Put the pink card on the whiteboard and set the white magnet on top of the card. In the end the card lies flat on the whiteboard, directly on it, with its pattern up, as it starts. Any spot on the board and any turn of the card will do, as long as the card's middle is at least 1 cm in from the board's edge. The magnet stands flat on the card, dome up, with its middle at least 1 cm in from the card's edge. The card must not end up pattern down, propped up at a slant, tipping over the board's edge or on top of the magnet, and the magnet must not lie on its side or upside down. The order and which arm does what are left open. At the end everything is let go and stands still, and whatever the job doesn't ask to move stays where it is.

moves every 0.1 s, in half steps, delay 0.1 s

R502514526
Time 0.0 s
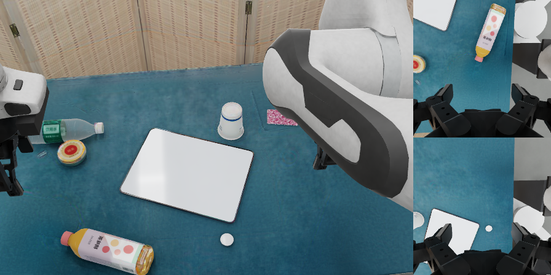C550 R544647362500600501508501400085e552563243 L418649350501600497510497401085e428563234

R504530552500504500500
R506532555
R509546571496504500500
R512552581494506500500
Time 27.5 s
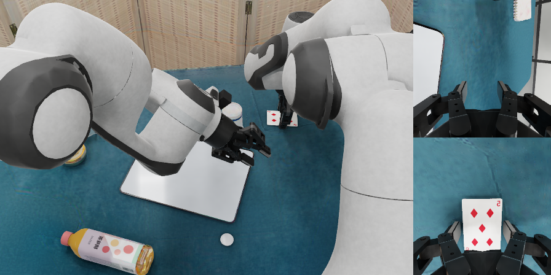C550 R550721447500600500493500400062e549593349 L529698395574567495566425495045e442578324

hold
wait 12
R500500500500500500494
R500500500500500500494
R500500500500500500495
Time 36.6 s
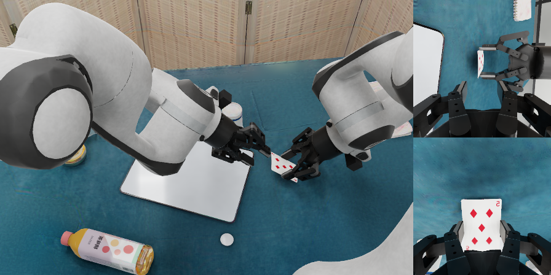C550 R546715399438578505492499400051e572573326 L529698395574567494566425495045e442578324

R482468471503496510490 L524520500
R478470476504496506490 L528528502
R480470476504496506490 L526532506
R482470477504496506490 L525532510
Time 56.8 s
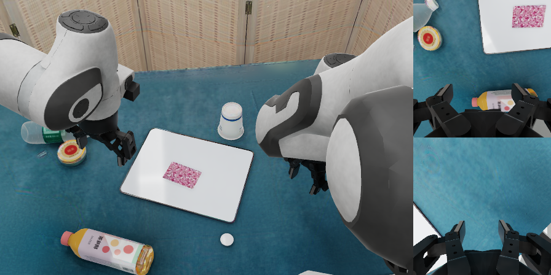C550 R549695374498600497567499426049e544555288 L442673377490599502591510460085e413556275

R441504451508504497500 L442468470499500484500
R441504451508506497500 L444466468501500488500
R432506447508506497500 L438466467501502492500
R451504454508506497500 L450472474500502494500
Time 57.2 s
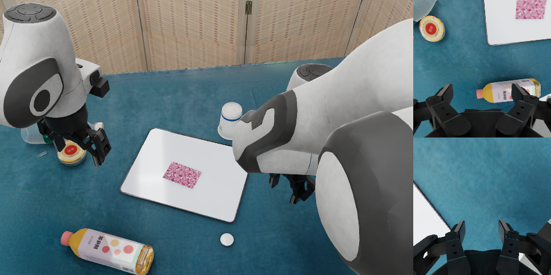C550 R536697368498600496567498426049e541555285 L431669373498600499592501460085e406557268

R449506454508506497500 L454474476
R447506452508506497500 L457476479
R438510449508506497500 L453476478
R455506456508506497500 L461480483
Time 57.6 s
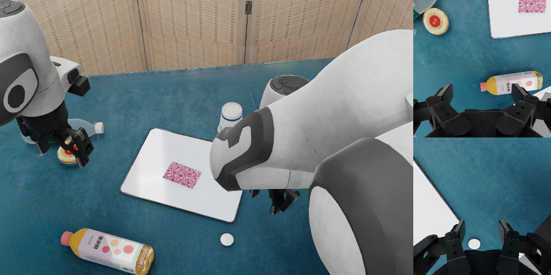C550 R527699364498600496567498426049e539556283 L426667371501600497592498460085e403558264

R455514456508506497500 L469482488506500502500
R455520458508506497500 L479486492506500504500
R451528458508506497500 L484488493506502504500
R461526463508506499500 L486490495506502504500
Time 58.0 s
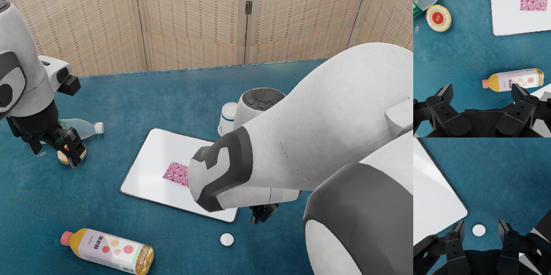C550 R517701359499600497567498426049e538556282 L423666370502600498592497461085e401559261

R470536468506506500500 L486490495506502504500
R482544475504506500500 L488490495506500504500
R488548479502506500500 L494492496
R491548481 L498494496
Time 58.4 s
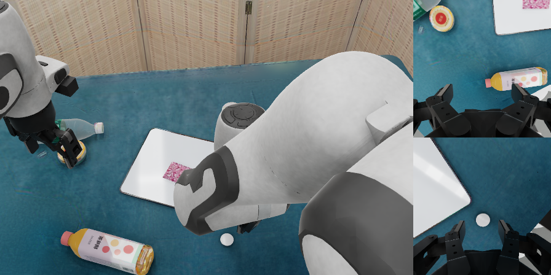C550 R510704355500600499567499426049e537556284 L421665369500600499591499459085e400559260

R497542486 L502498498
R505538490
R508532495
R510530497
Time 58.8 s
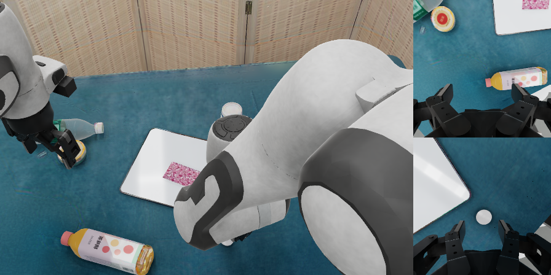C550 R508709353501600499567499425049e537557291 L422664368500600501591500460085e400560258

R510528497
R508528495 L500502504
R506524494 L498502504
R506516494 L498502504
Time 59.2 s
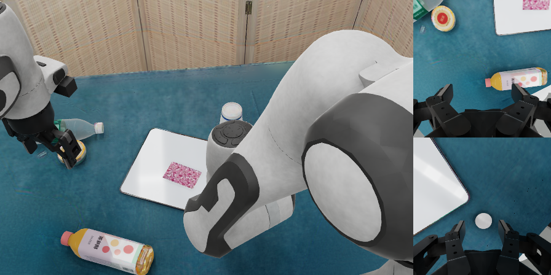C550 R508712353502600499567498425049e539557297 L422664368500600501592500460085e400560258

R506510496 L498502504
R508506499 L498502504
R508504501 L498502504
R508504501 L498502504
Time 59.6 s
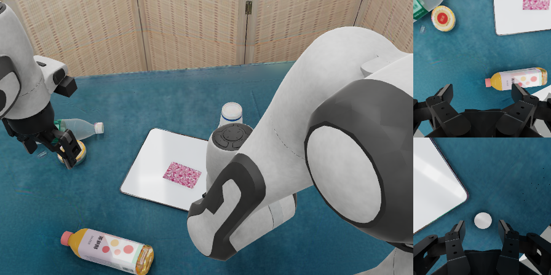C550 R508714353501600499566498425049e540558300 L422664368500600501592500460085e400560258

R508504499 L500502504
R506504494
R505504492
R503502492 L500500504
